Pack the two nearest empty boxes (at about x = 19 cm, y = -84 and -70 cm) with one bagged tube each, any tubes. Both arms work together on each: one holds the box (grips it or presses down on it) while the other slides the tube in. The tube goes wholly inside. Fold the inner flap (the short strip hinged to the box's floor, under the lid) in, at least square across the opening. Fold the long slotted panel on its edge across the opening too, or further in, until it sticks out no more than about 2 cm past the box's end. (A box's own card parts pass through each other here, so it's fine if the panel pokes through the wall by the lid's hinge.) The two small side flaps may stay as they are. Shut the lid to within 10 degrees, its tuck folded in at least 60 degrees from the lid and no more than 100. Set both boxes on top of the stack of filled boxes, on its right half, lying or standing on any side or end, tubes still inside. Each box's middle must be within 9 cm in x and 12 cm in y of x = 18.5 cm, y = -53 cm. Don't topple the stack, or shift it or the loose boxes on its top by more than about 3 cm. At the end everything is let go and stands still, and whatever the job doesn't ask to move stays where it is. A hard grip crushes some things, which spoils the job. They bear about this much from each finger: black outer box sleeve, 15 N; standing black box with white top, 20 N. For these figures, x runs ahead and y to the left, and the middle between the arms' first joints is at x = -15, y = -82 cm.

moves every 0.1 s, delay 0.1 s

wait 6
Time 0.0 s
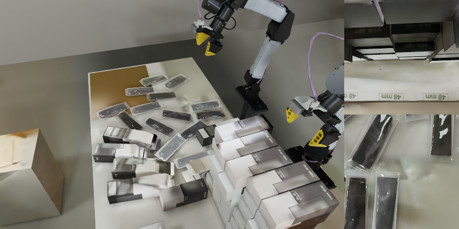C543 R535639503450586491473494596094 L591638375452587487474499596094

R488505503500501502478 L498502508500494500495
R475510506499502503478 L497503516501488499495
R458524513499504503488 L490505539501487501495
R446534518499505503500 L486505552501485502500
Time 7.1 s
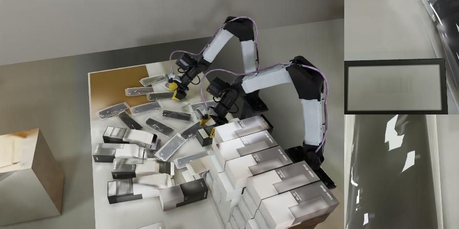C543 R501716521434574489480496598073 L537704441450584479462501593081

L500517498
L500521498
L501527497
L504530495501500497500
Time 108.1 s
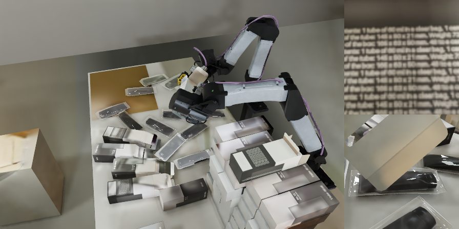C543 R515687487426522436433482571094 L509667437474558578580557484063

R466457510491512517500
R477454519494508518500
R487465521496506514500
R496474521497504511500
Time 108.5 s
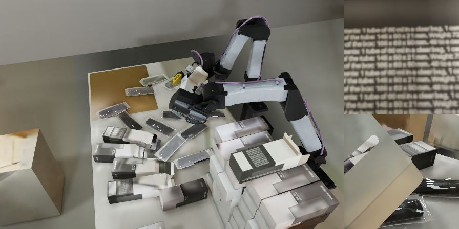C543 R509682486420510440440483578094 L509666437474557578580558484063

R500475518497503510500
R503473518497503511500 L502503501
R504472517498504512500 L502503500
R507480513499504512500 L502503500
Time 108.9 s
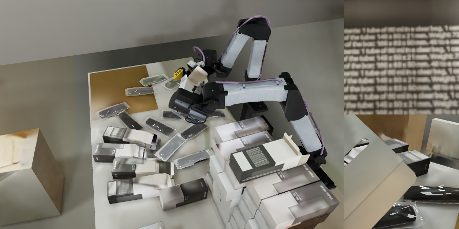C543 R511678490420505440440483578094 L508666437473557578580558484063

R510488509500505511500 L502503500
R516505503501502505500 L502503500
R519518499502500500500 L501502500
R521512502507488495500
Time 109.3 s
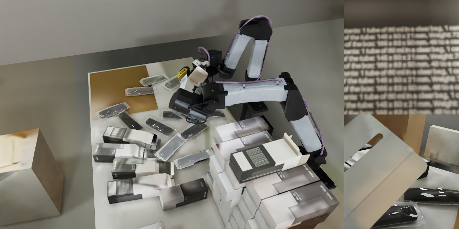C543 R516679490420502440440483578094 L509666437474557578580557484063

R521502506511477493500
R518481512514471496500
R519473511515468497500
R515477502513468493500
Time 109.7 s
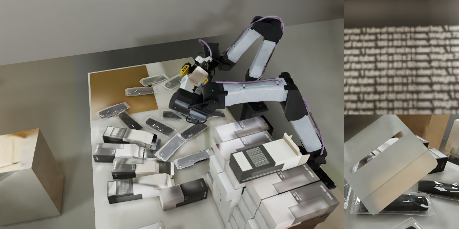C543 R520674494431510428428475565094 L509666437474557578580558484063

R511476497513467491500
R493462497513467495500
R478451499514467499500
R483458498511473500500
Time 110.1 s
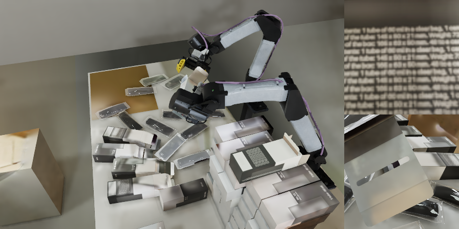C543 R517668495448521417416471545094 L509666437474557578580557484063

R493468497508478499500
R504481494504483498500
R514495492501489495500
R517505493499493494500
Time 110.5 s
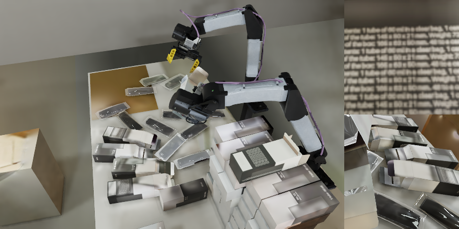C543 R510657496461528412411463527094 L509667437475557578580557484063

R510505496499496495500
R504504498499498497500
R500503499
R498503500
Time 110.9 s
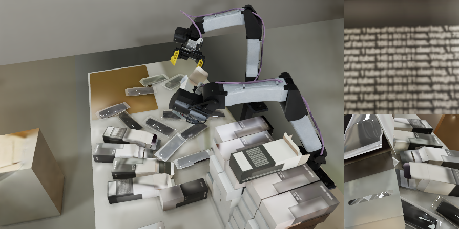C543 R514658495466529411409467524094 L509667437474557578580557484063

R498502500
R498501500
hold
hold
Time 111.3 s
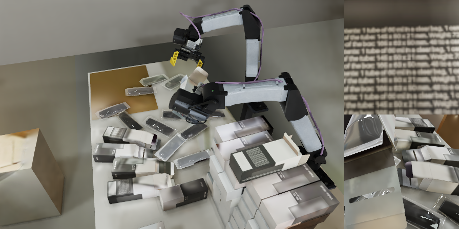C543 R513659495467529410408468524094 L509667437474557578580558484063

hold
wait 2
R489510503497499501500
R477520507495498503500
R466530511493498503500
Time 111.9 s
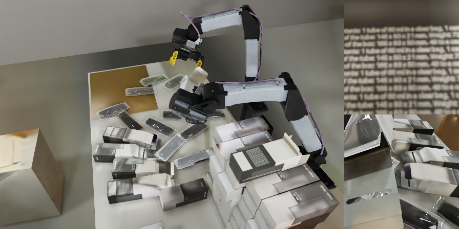C543 R511660495467527410408468524094 L509667437474557578580558484063

R463533514493498503500
R463529505491498505500
R465525496490499506500
R477516481491499504500
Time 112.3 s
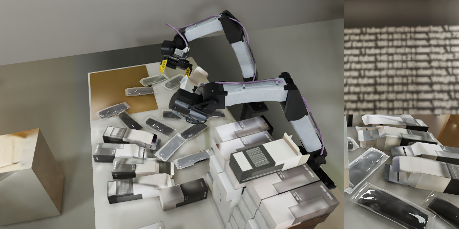C543 R499672497470520407408470524094 L509667437474557578580558484063

R484508469492499502500
R502492470498500499500
R513472479504502500500
R515451488507504504500
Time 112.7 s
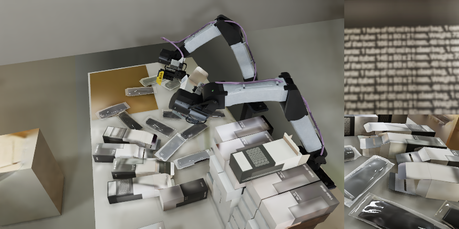C543 R498678488473514405406476523094 L509667437474557578580558484063

R516449491509506504500
R513461480505504503500
R509472471501503502500
R502487467499503501500
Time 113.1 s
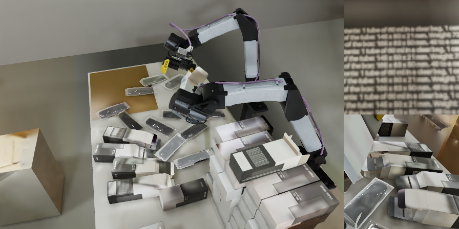C543 R504661482472516405407470523094 L509667437474557578580558484063

R496493468499504501500
R490496476500505503500
R489496483501505504500
R490495490502505505500
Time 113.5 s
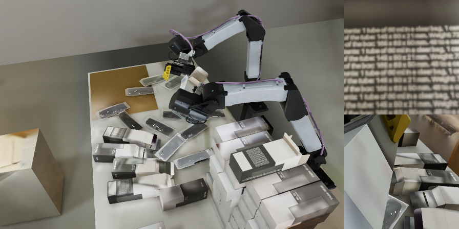C543 R506661470475514404406474521094 L509667437474557578580558484063

R492497495502505504500
R495498499502505503500
R498497501502505502500
R502498504502504501500
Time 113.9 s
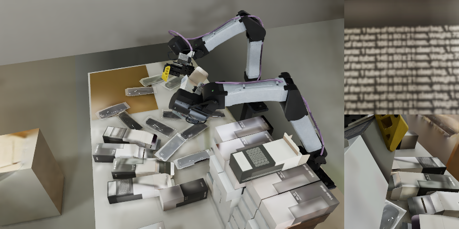C543 R505660468475514404406473521094 L509667437474557578580558484063

R507497506503504501500
R513497516507504500500
R517497526512504499500
R517491539515506500500
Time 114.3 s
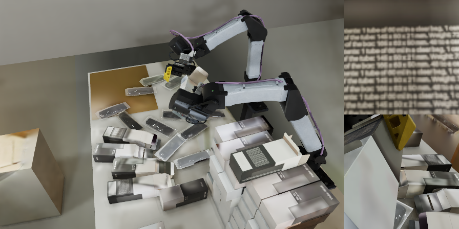C543 R508660469475517405405476520094 L509667437474557578580558484063

R517486548517506501500
R516484541516506502500
R513485531514505503500
R512493518511504502500
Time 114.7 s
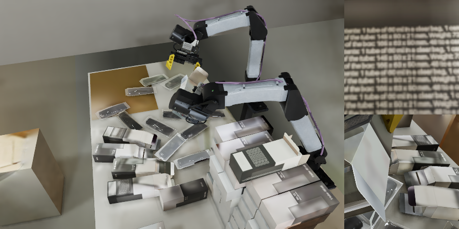C543 R509654482469527409407472524094 L509667437474557578580558484063

R509498510508502501500
R505500507506502502500
R502499506505502502500
R500499506505503503500
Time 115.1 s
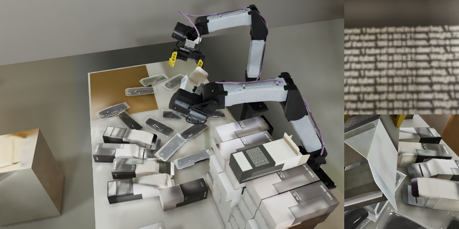C543 R512653483469531410406472522094 L509667437474557578580558484063

R499498506504503503500
R499497505503502504500
R499498504502502503500
R498500502
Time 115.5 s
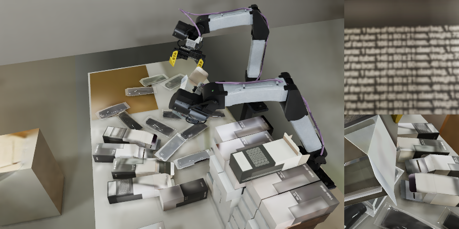C543 R513652484467534412407470523094 L509667437474557578580558484063

hold
R499502500
R500502500
R501502500
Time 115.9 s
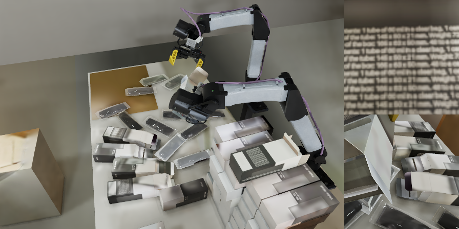C543 R512652485466534412408468523094 L509667437474557578580558484063

R501502500
R501502500
hold
hold
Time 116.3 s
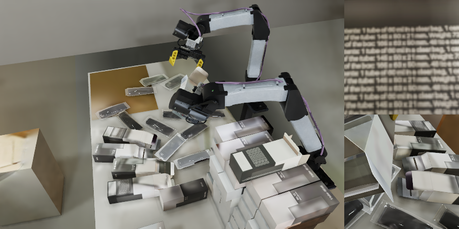C543 R512653485466534412408469523094 L509667437474557578580558484063

hold
hold
R515489505506502493500
R530479510512505486500
R533463503515506486500
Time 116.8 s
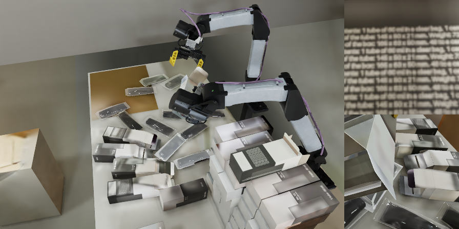C543 R513652486466537413407472524094 L509667437474557578580558484063

R533454493514507488500
R520466475512506489500
R508482460510505488500
R494503459508503489500
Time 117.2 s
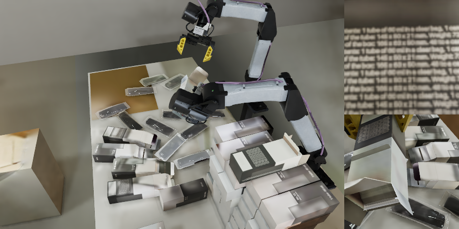C543 R521637482465550421407474525094 L509667437474557578580558484063

R485515465508503492500
R478523487507503496500
R476526503506502499500
R475524516505501502500
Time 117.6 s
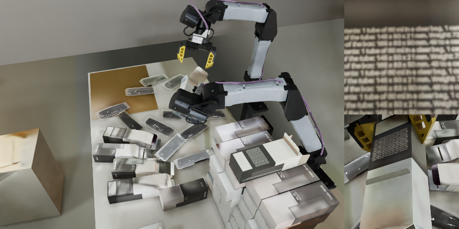C543 R520640472470557424405482523094 L509667437474557578580558484063

R475524522504500505500
R475526521501498511500
R476527518497496515500
R473524508493494518500
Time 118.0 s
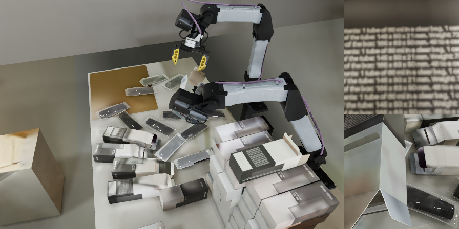C543 R515648479466559426406479526094 L509667437474557578580558484063

R469514500489494520500
R468504489481496521500
R468500484475498519500
R475495480471499518500
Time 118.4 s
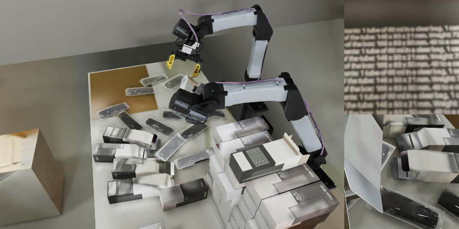C543 R508657480461546420409470528094 L509667437474557578580558484063

R481484479469500519500
R488475483470499522500
R494467487471498524500
R497477494471496524500
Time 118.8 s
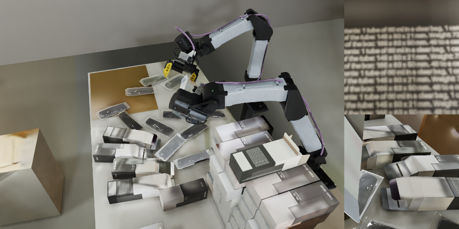C543 R504663477454521414412472539094 L509667437474557578580558484063

R499493501471495521500
R493512503477497514500
R490525504483499507500
R492518497488500507500
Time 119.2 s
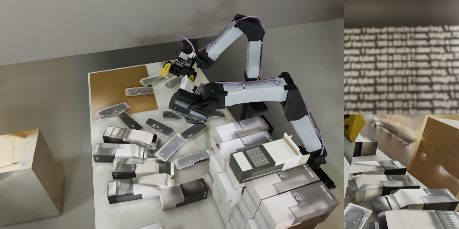C543 R501664476455500411415471544094 L509667437474558578580558484063

R494505489493500507500
R499483487495500511500
R502478487495499511500
R500485492496500507500
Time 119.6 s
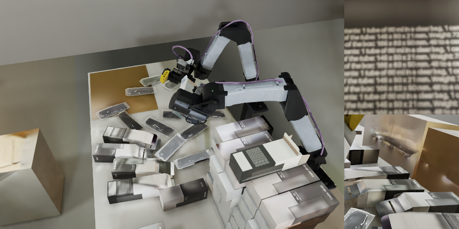C543 R501669474456492410414473544094 L509667437474558578580557484063

R499492496498501504500
R496501499500501501500
R495507501502501500500
R496518514505499495500
